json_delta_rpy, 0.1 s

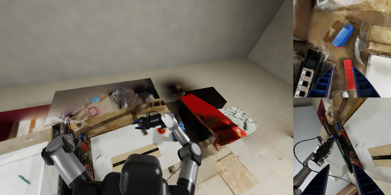R 456 72 347, 0 84 -54, -16 -54 -83, 44. L 385 594 87, 39 26 -88, 64 -76 6, 36. Camera -51 -37 1229, 69 3 -73, 8 -100 3

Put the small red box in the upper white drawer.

{"right": {"grip": 0.44}, "left": {"position": {"x": -0.4, "y": -6.7, "z": -9.0}, "rotation": {"roll": -0.3, "pitch": 0.3, "yaw": 1.2}, "grip": 0.36}}
